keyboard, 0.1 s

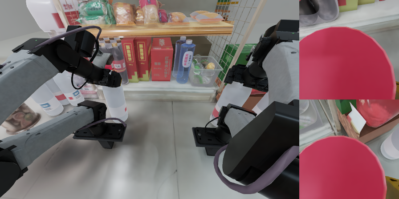R 366 264 377, 35 75 57, 85 0 -52, 75. L -188 260 417, 17 74 64, 96 1 -27, 74. Camera 549, -2 67 74, 100 4 0

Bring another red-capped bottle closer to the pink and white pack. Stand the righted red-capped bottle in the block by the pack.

R> x40 L> f1 x41
